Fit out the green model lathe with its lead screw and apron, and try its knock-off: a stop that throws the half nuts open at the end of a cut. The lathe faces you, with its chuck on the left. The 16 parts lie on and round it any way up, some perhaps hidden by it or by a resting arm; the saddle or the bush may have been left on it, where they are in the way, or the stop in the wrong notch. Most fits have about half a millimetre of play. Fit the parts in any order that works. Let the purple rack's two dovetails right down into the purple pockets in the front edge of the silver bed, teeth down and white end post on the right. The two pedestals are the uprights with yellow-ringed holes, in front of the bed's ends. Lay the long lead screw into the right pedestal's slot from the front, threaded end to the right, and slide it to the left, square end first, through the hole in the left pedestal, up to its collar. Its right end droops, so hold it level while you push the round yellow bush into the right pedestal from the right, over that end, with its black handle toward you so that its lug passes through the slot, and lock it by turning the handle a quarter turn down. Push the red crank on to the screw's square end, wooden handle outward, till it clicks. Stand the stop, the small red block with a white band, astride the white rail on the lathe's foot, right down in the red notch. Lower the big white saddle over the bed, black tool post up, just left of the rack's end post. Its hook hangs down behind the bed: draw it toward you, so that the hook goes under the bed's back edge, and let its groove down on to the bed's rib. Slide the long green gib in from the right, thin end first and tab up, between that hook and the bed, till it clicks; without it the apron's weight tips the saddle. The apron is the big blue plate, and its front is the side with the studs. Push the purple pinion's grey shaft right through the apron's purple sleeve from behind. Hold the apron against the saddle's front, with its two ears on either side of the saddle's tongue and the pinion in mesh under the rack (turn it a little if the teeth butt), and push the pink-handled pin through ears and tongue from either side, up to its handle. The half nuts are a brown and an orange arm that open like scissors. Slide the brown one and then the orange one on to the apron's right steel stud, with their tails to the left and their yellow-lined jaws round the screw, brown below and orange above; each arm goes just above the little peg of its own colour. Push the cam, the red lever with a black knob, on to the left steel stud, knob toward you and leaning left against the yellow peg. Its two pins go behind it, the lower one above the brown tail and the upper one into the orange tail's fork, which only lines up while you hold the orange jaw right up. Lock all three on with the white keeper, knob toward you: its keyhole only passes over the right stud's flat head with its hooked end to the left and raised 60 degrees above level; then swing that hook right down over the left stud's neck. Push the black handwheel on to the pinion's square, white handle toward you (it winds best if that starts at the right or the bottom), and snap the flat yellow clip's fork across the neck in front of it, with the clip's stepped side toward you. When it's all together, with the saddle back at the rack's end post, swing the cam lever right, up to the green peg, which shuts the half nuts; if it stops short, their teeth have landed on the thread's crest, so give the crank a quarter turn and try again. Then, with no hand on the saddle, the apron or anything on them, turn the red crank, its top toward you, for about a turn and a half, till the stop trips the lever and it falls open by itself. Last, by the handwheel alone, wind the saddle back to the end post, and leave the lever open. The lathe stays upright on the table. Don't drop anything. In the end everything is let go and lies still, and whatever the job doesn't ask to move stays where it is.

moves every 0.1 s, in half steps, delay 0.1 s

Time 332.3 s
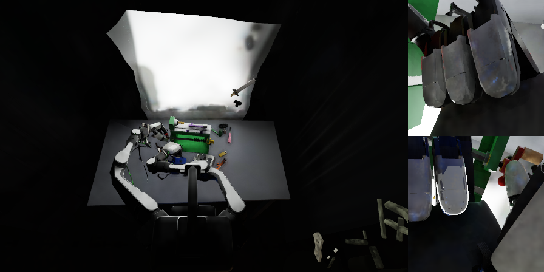C560 R460814394477594526442508419090 L448811428597521486505537593020

L512500499512498495490
L512500497514498495490
L514500497513498493490
L516498495513498493490
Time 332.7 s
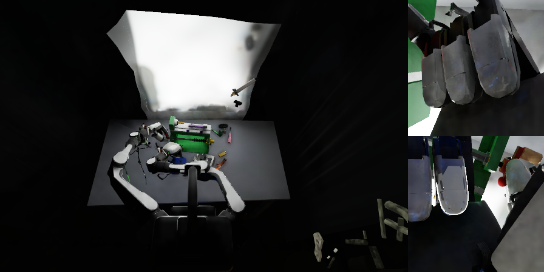C560 R460814394477594526442508419090 L448811428597522489505526596020

L516498495513498493490
L518498495511498493490
L516498497502500494490
L518498499494500496490
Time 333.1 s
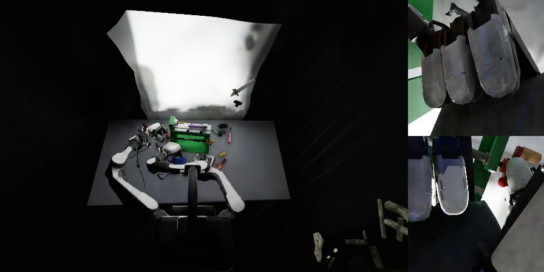C560 R460814394477594526442508419090 L448811428597521492504520598020

L516500501494502498490
L516500501494502498490
L512500501
L508500501
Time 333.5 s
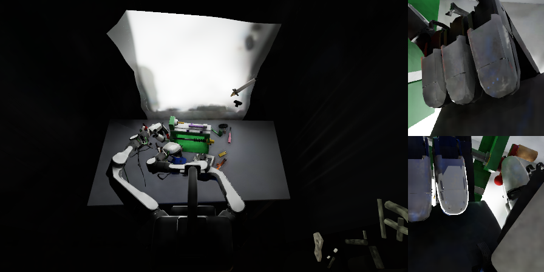C560 R460814394477594526442508419090 L450811428597520490505524597020

L508500501
L508500501
L508500501
L508500501
L508500499
L508500501
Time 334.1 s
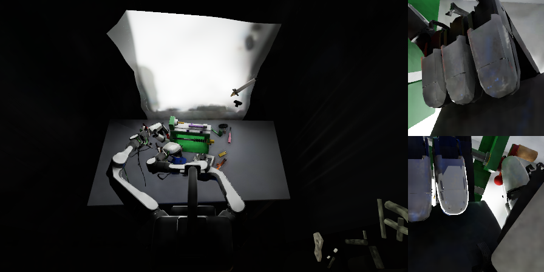C560 R460814394477594526442508419090 L450811428597520490505523597020

L506498500
L506498500
L506498500
L506498500
L506498500
L504498500
L504498500
L506498500
L504498500
L504498500
L498498500
L492498499
L490500501
L490500501
L490500499
L492500499
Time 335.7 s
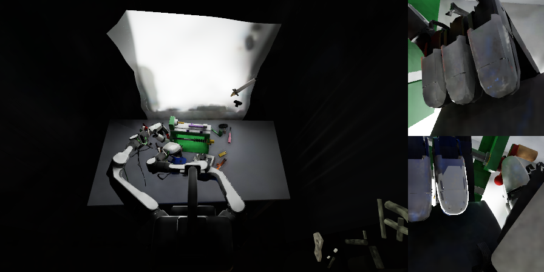C560 R460814394477594526442508419090 L450811428598519490505524597020

L492500499
L492500499
L492500499
L492500499
L492500499
L494500500
L494500500
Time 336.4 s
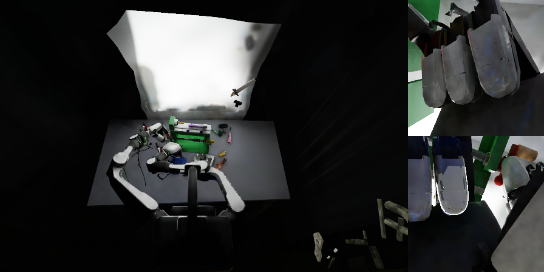C560 R460814394477594526442508419090 L450811428598519490506524597020

L494500500
L496502498
hold
L496502500
L496500502
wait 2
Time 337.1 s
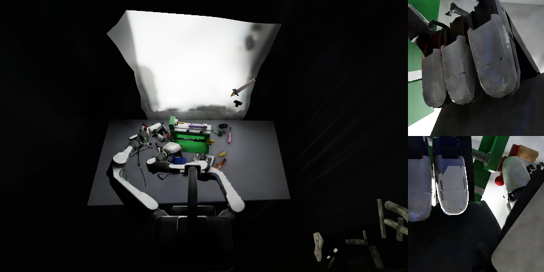C560 R460814394477594526442508419090 L450811428598519490505524597020

L496500500
L492500501
L494498502
L496498502
L496498502
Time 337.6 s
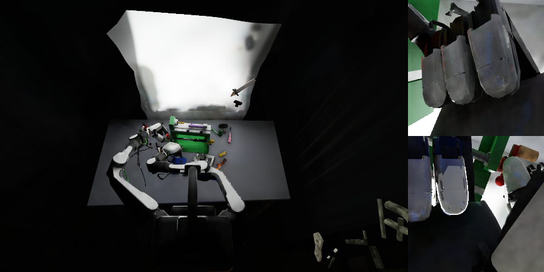C560 R460814394477594526442508419090 L449811428598519490506524597020

L496498502
L494498502
L494498502
L496498502
L496498502
L496498502
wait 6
L504498500
L510496501
L508498499
L508498499
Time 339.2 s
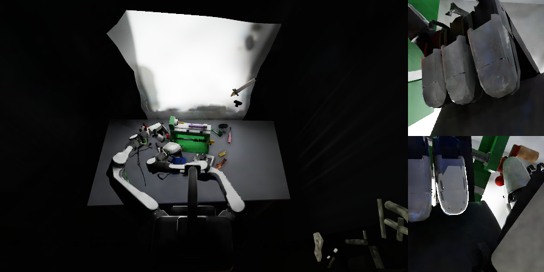C560 R460814394477594526442508419090 L449811428597520490505524597020

L506498500
L508498501
L508498499
L508498499
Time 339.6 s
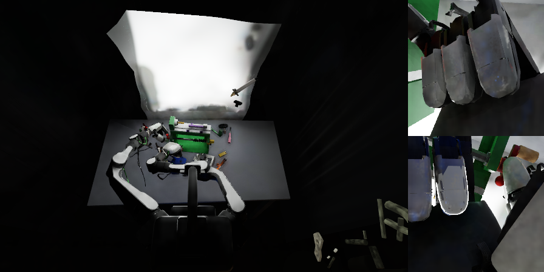C560 R460814394477594526442508419090 L449811428597520490505524597020

L506498498
L506498500
L506498500
L506498500
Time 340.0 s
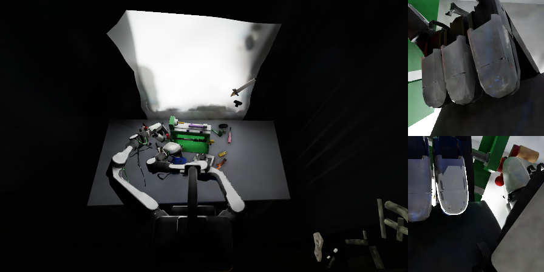C560 R460814394477594526442508419090 L449811428597520490505524597020

L506498500
L504498500
L504498500
L504500498
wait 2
L502498500500498498517
L502498500500498498517
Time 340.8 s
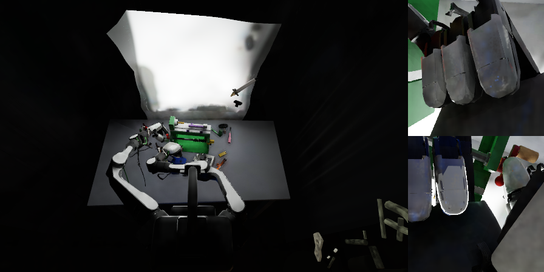C560 R460814394477594526442508419090 L449810428597520490505523597020

L502500500498500498513
L496508498500502504508
L492514497499500508506
L496512496498500504505
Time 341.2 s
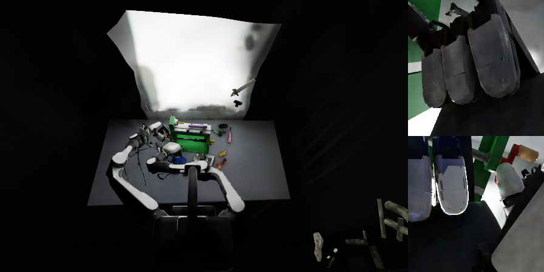C560 R460814394477594526442508419090 L450808429598517491505523597026

L498506496498500502505
L500504498
hold
hold
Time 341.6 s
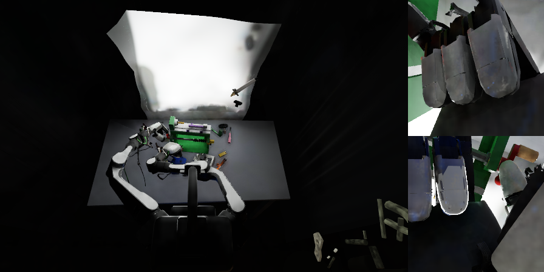C560 R460814394477594526442508419090 L450809428598518491505523597027

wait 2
R505484518500484502500 L490488503
R509468535498468506500 L477476506
R521456544499460508496 L459458515
R528446548503460508500 L446444522
R531446539504458506493 L456460519
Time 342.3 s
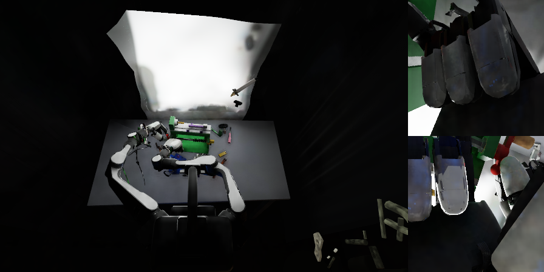C560 R462808401469593519462506408090 L445804429598518489506526596027

R530448532504458504494 L475480510
R530446532508460503490 L494496502
R530444532510460503492
R532446531510460501489
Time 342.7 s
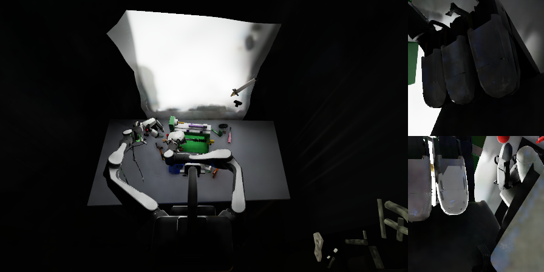C560 R467798407463592513489509401081 L442801431598518492504524597027

R532448531512462499491
R534450531512464495488
R534452529515464493492
R532454531517464491489
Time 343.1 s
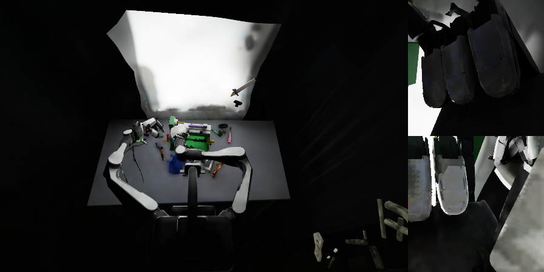C560 R473789413464593511516518403068 L442801431598518491504524597027

R534458531517466489492
R536462531517468487489
R536464533517470485493
R538470533517470483490
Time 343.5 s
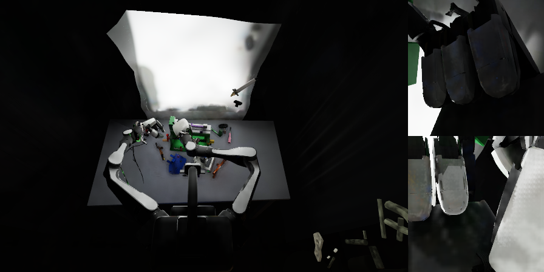C560 R479781419470594515540526412056 L442801431598518491504524597027

R538472533518472481493
R542478533518474479490
R541480535518474479493
R544486533516474477492
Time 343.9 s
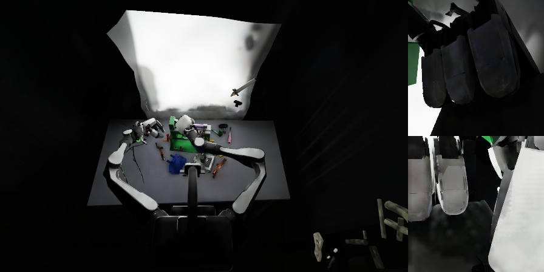C560 R485777425481596522561529426045 L442801431598518491504524597027

R544490532516474477495
R546492532518476477500
R546494532518478475500
R546496530516478475500
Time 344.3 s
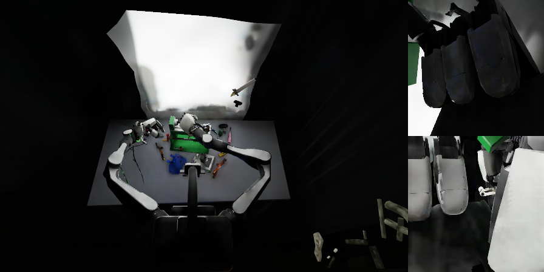C560 R493774431493594533578526443041 L442801431598518491504524597027

R546502528516476475500
R546504524516476477500
R546506522516478477500
R545508520516476477500
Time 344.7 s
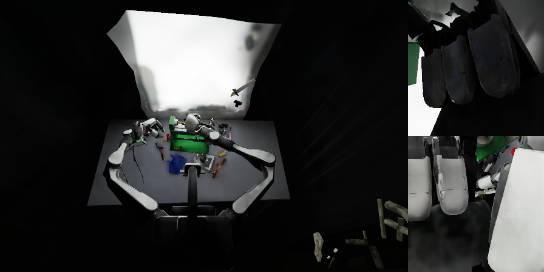C560 R500774435502590543590517460041 L442801431598518491504524597027

R541508517516476479500
R529508510509486489500
R527506508509490491500
R524504506511486487500
